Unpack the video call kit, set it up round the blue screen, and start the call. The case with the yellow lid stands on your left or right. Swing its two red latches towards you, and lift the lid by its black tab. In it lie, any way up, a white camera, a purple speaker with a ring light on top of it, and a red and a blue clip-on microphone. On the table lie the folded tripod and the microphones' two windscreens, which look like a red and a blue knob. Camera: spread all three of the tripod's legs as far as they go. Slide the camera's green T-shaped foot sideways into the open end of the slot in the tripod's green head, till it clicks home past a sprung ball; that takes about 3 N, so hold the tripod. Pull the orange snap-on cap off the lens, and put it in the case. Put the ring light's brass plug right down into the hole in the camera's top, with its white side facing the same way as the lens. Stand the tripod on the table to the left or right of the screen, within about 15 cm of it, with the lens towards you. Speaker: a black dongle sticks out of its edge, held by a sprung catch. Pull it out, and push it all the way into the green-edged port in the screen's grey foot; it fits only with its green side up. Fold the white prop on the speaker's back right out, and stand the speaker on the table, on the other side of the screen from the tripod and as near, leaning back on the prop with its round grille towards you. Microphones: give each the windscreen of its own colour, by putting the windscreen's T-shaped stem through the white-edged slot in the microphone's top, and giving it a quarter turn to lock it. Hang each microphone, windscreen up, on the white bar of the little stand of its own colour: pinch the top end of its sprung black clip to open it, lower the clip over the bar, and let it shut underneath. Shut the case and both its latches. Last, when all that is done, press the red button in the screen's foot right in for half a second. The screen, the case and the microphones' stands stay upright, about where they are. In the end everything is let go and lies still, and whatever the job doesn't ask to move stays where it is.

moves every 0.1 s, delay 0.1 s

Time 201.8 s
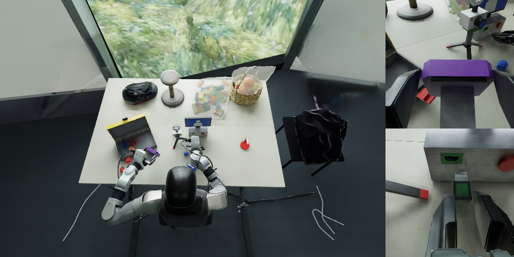C562 R505792385497549587600497505016e534769310 L446762354547534581587498451068e414742272

R493494499502498502490
R495497499
R497499500
hold
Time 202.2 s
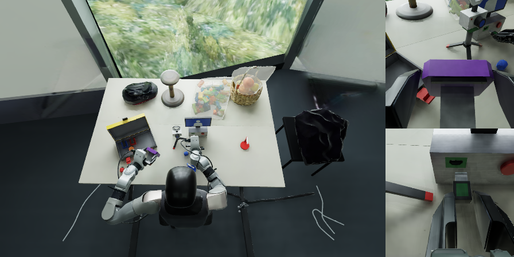C562 R503791385496547588600499506016e534769310 L447762354547534581587498450068e414741272

hold
hold
hold
R498500505501502500490
R496499510502504501490
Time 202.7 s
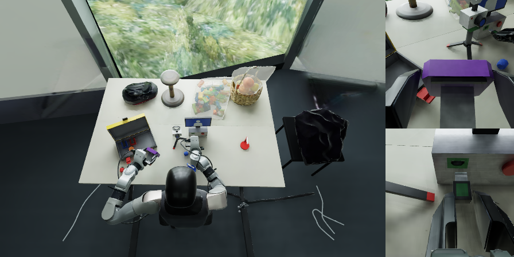C562 R503791386495547588600499506016e534769310 L446762354547534581587498450068e414741272

R497499509502503501490
R502499506
R503499503
R503499502
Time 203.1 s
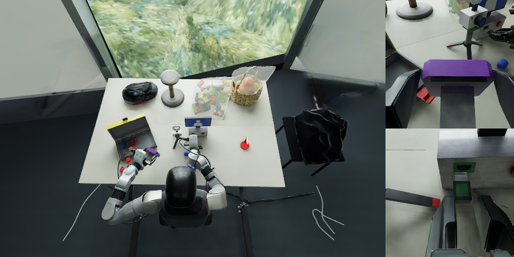C562 R501791387496546589600502504016e532769311 L446762354547534581587498450068e414741272

R503498502
R503498502
R502499501
hold
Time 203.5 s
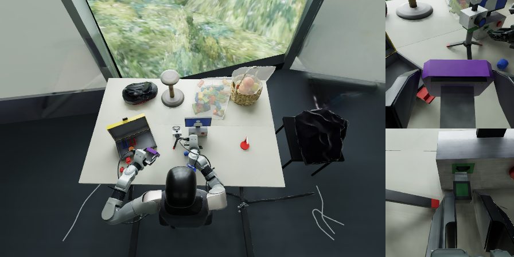C562 R501791388496546589600501503016e532769311 L446762354547534581587498450068e414741272

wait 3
R500499501
R500499501501500499490
hold
hold
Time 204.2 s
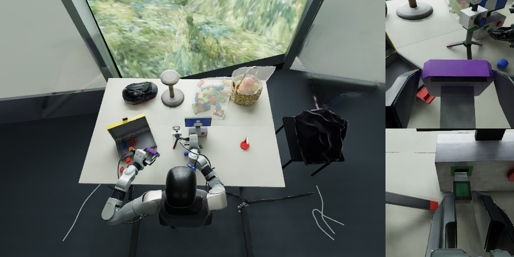C562 R502790388497545589600500503016e532769311 L446762354547534581587498450068e414741272

hold
hold
R501500500
R501500501
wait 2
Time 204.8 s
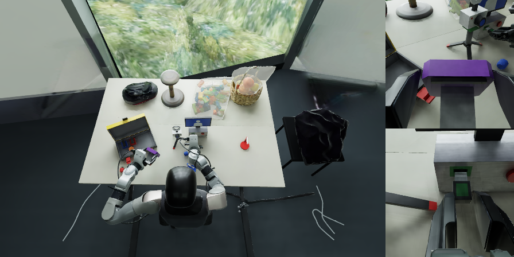C562 R502790388497545589600500503016e532769311 L446762354547534581587498450068e414741272

hold
hold
R500499502
R500499503499501500490
R500500503
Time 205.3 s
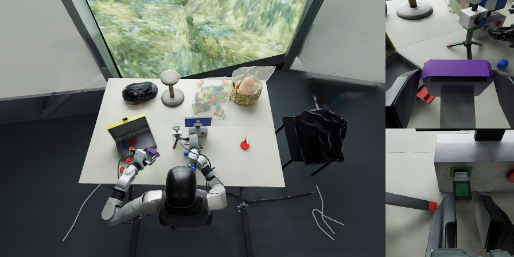C562 R502790389497545589600500503016e532769311 L446762354547534581587498450068e414741272

R500501502
R500501503
R499500503
R500500505
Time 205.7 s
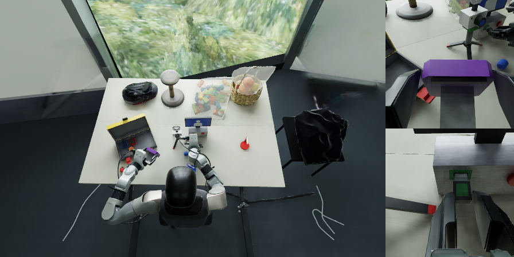C562 R502790390498545589600499503016e531768312 L446762354547534581587498450068e414741272

R500500507
R500500508
R500500508
R500500505
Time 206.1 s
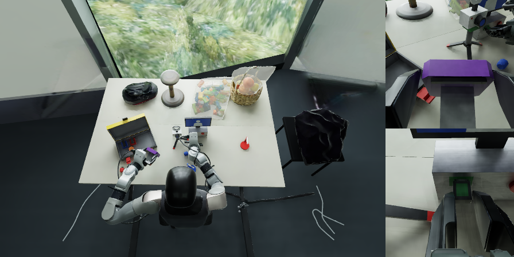C562 R502790392498546589600499503016e531767314 L446762354547534581587498450068e414741272

R500500503
R500500500
hold
hold
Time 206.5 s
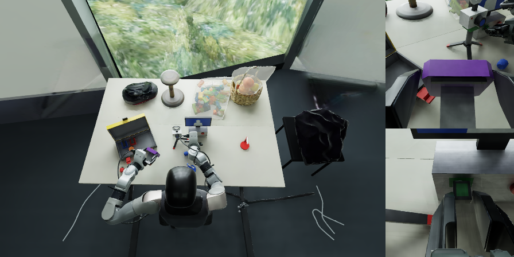C562 R502790393498546589600500503016e530766315 L446762354547534581587498450068e414741272

hold
R500500500500500500522
R499500500500500500522
R499500500500500500517
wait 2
